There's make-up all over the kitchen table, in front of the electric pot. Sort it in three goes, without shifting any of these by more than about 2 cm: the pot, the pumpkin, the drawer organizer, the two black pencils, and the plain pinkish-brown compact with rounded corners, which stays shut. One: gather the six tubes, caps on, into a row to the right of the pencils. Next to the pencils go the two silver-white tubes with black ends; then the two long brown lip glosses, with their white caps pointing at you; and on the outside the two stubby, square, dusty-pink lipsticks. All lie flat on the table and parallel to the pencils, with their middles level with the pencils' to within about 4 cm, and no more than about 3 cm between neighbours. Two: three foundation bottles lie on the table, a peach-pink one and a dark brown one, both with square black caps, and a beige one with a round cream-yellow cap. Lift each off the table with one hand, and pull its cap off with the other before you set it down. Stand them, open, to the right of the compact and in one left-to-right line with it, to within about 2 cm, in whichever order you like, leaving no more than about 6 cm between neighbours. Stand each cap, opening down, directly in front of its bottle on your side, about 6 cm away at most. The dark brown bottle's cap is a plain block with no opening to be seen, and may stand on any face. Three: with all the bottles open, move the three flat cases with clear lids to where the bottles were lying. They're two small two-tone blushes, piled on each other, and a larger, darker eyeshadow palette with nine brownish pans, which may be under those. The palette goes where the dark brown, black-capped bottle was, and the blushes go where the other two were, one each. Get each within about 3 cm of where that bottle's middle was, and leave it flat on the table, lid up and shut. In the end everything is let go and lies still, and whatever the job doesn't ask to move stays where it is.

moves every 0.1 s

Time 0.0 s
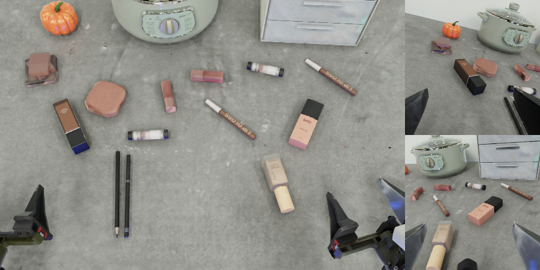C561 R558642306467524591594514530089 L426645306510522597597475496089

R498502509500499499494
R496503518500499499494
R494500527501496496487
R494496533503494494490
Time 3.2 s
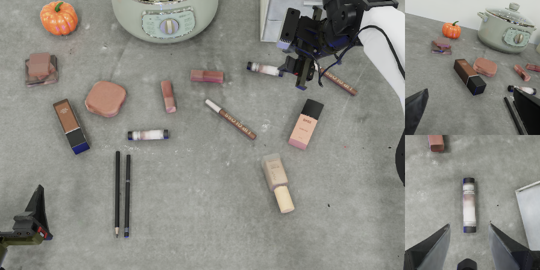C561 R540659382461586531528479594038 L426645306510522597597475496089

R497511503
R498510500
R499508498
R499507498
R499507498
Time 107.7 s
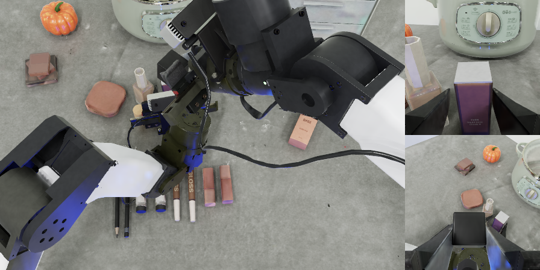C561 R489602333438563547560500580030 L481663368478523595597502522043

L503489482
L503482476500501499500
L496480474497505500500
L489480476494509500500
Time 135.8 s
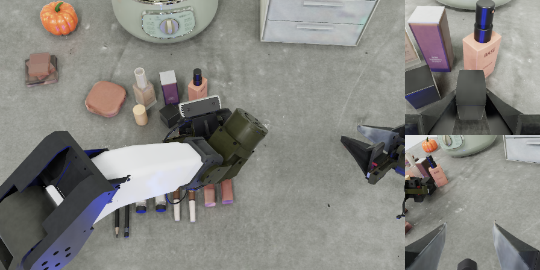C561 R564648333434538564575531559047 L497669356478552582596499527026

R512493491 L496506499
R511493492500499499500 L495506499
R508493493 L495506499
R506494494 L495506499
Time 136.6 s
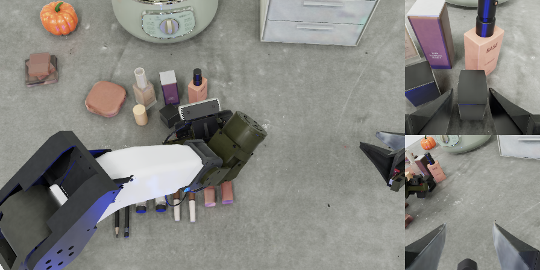C561 R571647330434540564575531558047 L496670356477552582596499527036

R505494496 L497502499
R502494497 L498501500
R499495499
R499495500
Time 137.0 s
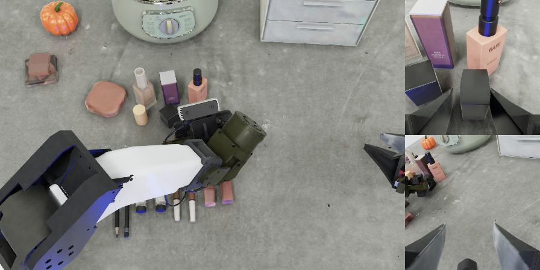C561 R572646329434540563575531558047 L496671356476552582596500528036

R499495500
R499495500
R499495500
R499496500
R499498500
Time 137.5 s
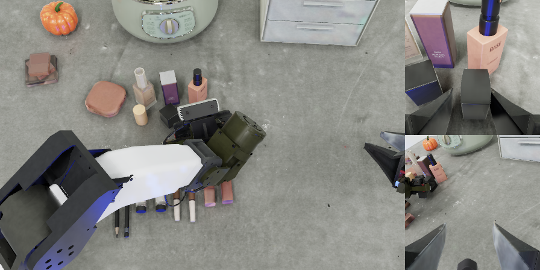C561 R572645329433539563574530559047 L496671356476552582596500528036

hold
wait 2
L501495496
L503490492
L503480484
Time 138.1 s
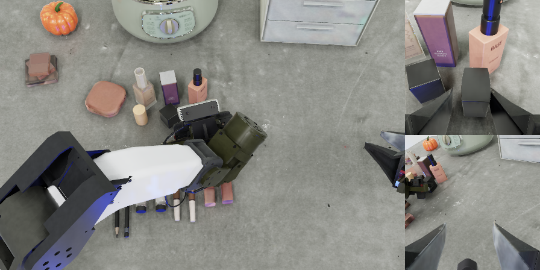C561 R572645329433539564574530560047 L495670355476553582596501528036

L503473478
L491476477500501500505
L479482478499501500505
L470488483499501500505
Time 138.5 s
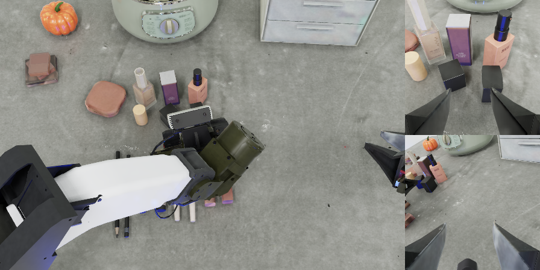C561 R572645329433539564574530560047 L490661345476553582596501527041

L469491487498501499500
L469494493497502498506
L469494496497503498505
L469495501497504498505
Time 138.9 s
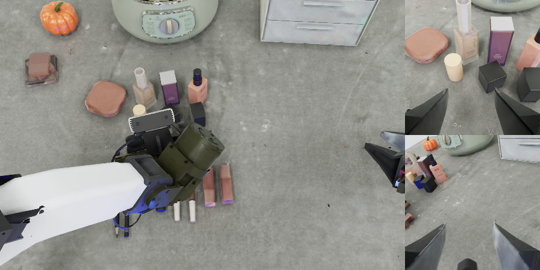C561 R572645329433539564574530560047 L476659342477556580596501527047

L470495503497504499500
L470495506497504499506
L470495507497505499505
L470496509497505498506
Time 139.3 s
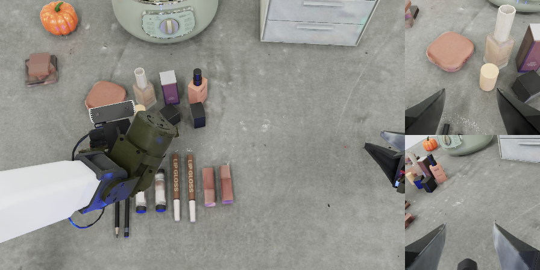C561 R572645329433539564574530560047 L462658344479560577597502525054

L471496510497505498500
L471496511497505499506
L471496512497505499500
L472496513497505499500
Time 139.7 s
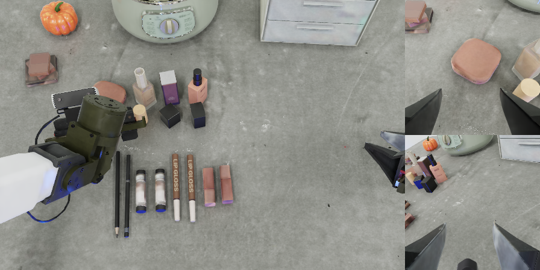C561 R572645329433539564574530560047 L449658348482564574597502522060

L472496513497505499500
L472495513497505499500
L472495514497505499500
L474495516498505499500
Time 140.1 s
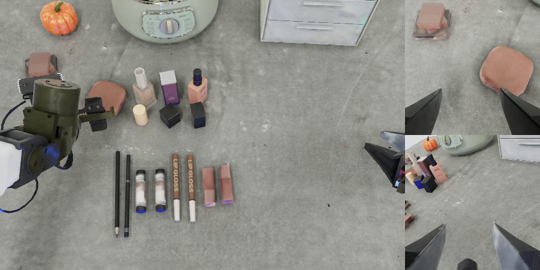C561 R572645329433539564574530560047 L435658352484568571598502520060

L475493519498505498500
L475494521498505499500
L475495521498506499500
L478496524497506499500
